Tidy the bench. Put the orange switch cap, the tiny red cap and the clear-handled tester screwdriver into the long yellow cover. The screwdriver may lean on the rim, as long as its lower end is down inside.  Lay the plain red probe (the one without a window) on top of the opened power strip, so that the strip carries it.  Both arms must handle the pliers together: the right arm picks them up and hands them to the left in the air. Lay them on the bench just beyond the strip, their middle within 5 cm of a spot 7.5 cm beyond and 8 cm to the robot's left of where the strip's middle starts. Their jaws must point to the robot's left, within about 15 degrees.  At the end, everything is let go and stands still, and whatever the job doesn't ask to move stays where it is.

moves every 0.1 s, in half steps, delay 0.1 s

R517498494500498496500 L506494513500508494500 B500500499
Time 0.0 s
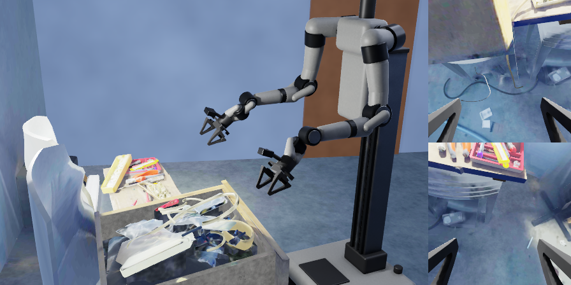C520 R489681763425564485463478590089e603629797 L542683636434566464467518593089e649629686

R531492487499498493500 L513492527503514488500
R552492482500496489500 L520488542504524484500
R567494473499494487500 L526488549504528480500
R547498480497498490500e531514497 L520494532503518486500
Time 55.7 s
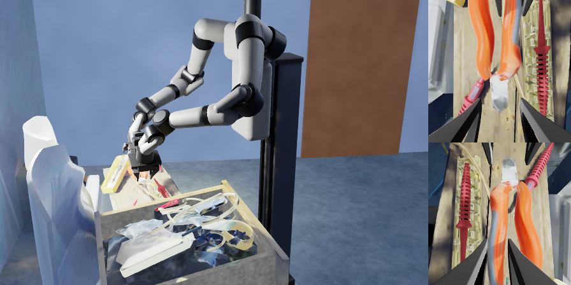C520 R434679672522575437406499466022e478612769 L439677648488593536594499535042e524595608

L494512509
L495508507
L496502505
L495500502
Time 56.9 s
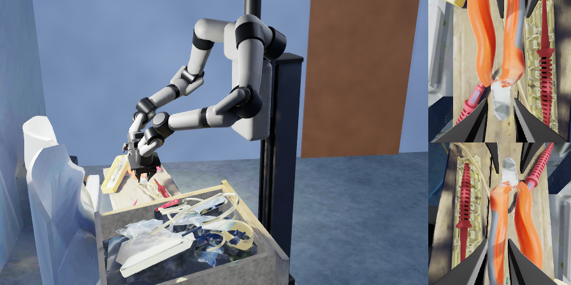C520 R434679672522575437406499466022e478612769 L439679649487593536594500534024e524596609

L500498500500500500481
L501500498500500500481
L501500498500500500481
R500498500498500499514
R500498500498500499510
R502500501500500500509
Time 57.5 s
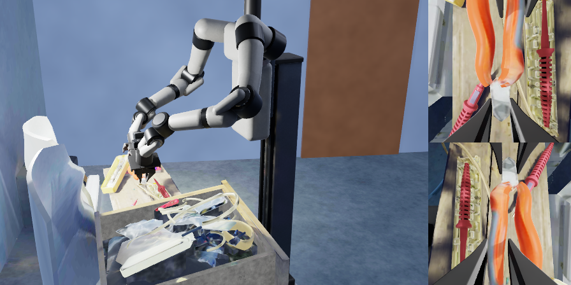C520 R434679672522575437406499465026e478612769 L439680649487593536594500534019e524596609

R501504503
R499502504
R499502504
R493486517
R489470528
R489462532
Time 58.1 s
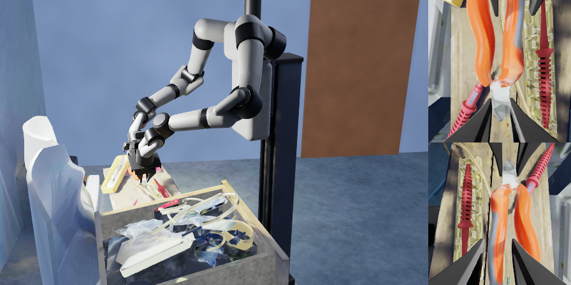C520 R435677673523574437406499465031e478611770 L439680649487592536594499534019e524597609

R486464535
R497484533505494504493 L510506474
R506504535512486507493 L522514446500498500490
R507510525510488506500 L520512445
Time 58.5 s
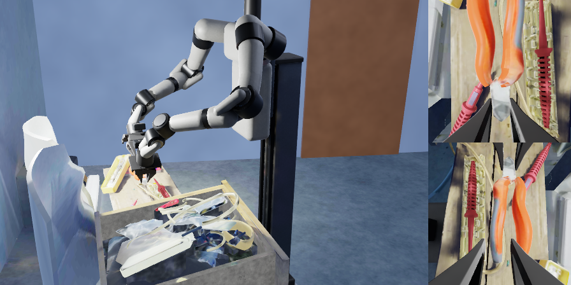C520 R433673680523576439407499464026e477606775 L440680648487592537594500533019e525596609

R506508522510488508500 L522514444499494497490
R512512529512484509500 L522514444
R514514536513480510500 L525516432500496500490
R506506524510486508500 L520514444496494499490
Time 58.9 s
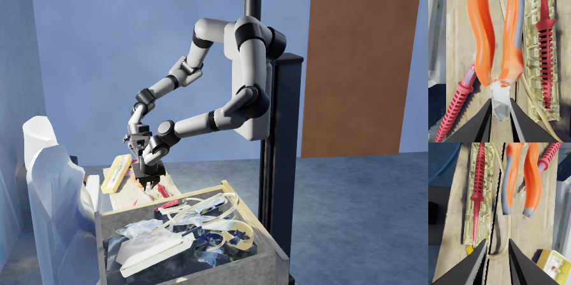C520 R434675685524582448411498455024e476604777 L444683638487592537594500534019e529595606

R507508525510486508500 L520514445498494499490
R511512530513482510500 L520514444
R513516538515480510500 L522516434499496502490
R513518544519476512500 L525530439496494499490
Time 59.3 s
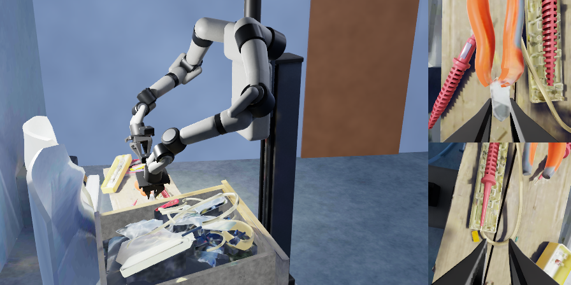C520 R436678691524587457416497446024e476601779 L448686627486592536593500536019e533594604

R515520549520472514500 L515538463
R516524547522472515500 L503542486
R513528544522474515500 L497544503
R508514523512484507500 L493524508
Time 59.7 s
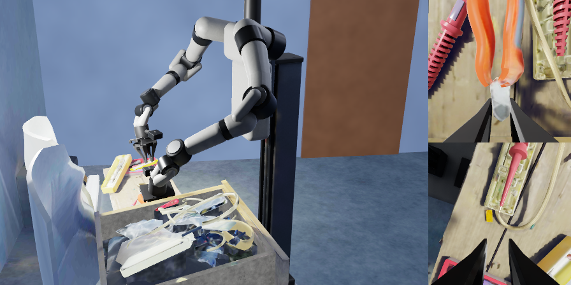C520 R438683700521594475427498432024e475598781 L452694619487593534593499538019e534596605

R503516514509494506500 L495518507
R499524514510500508500 L496516499
R506528513510500508500 L497520501
R507518505505500504500 L497512501
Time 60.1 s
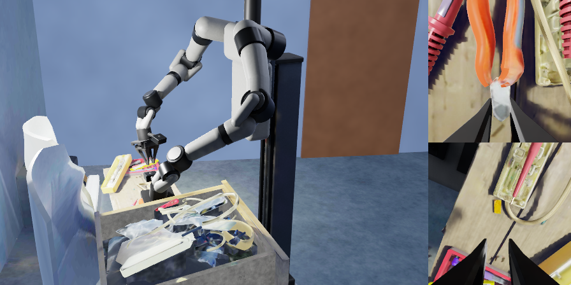C520 R439686704517597483430500429024e475597780 L453698620487593535593499537019e533599607

R504518501503502503500 L497510503
R502518501 L496508500
R504520501503502503500 L493508497
R504520500503502503500 L493508497
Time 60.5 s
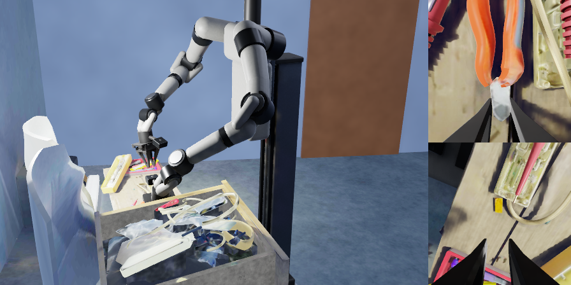C520 R439689704514598485429500429024e476599780 L454702621487593535593499537019e533601608

R504520500503502503500 L494508500
R504520500503502503500 L493508501
R504516501 L494504500
R504508501 L494500500
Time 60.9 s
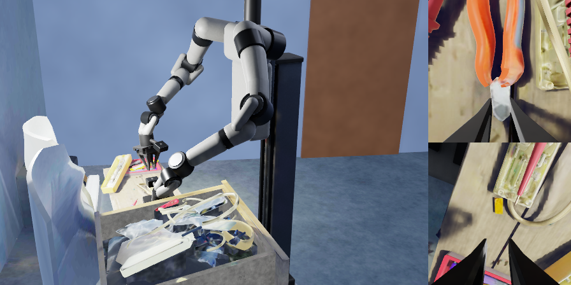C520 R439692704512598487428500431024e477601779 L454703621487593535593499537019e532602608

R502504501 L493500497
L493500497
L493498497
R502504501 L494498498
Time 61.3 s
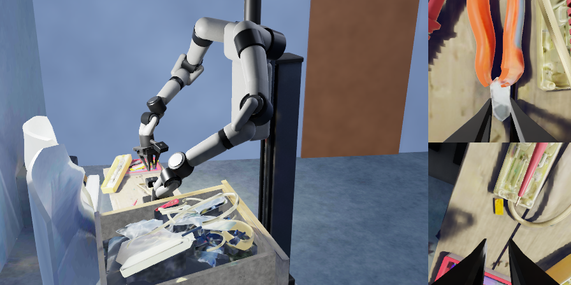C520 R439693704512598487428500431024e477601779 L454703621487593535593499537019e532602609

R502504501 L496500499
hold
hold
hold
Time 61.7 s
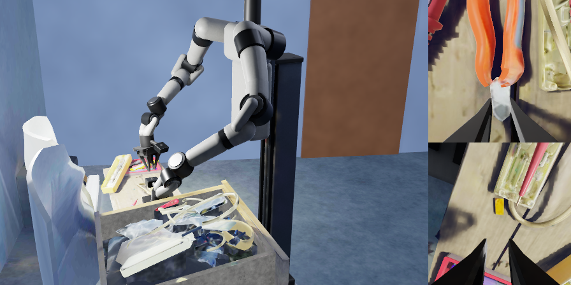C520 R439693705512598487428500431024e477601778 L453703621486593535593500538019e532602609

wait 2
R503506499502500501500 L500500500500498500514
R503510497 L500500500500498500514
R506514496502500501500 L498498499500500500513
R505514498503500503500 L503500499
R503514497
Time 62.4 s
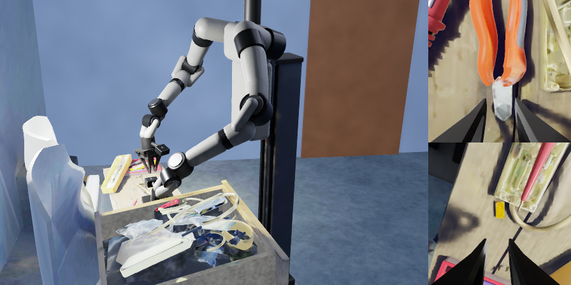C520 R440695704511599489428500430024e477603778 L453703621485593535592500538031e532602609

R506512496502500501500
R503512497
R501512496
R501514498
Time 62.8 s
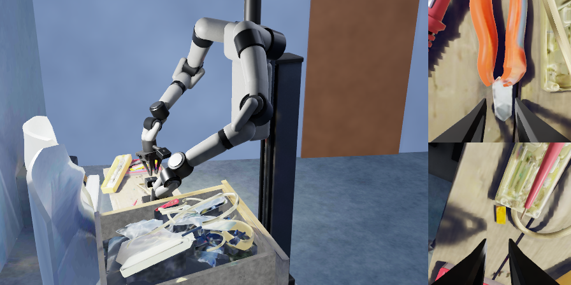C520 R441698703510599490428500430024e478604776 L453703621485593535592500538031e532602609

R501514498
R501514498
R501514498
R501514498
